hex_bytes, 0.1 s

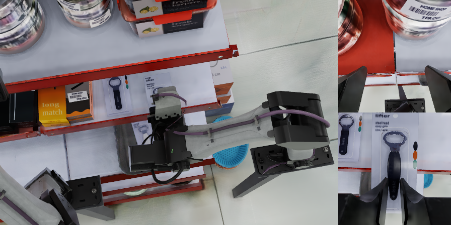R -13 1031 303, -16 52 84, 98 -1 19, 18. L -352 697 282, -13 53 84, 99 2 15, 87. Camera 1430, 0 96 29, 100 0 0

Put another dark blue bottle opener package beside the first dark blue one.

85B7E58927E57FB7FEFFF800800800800800800000
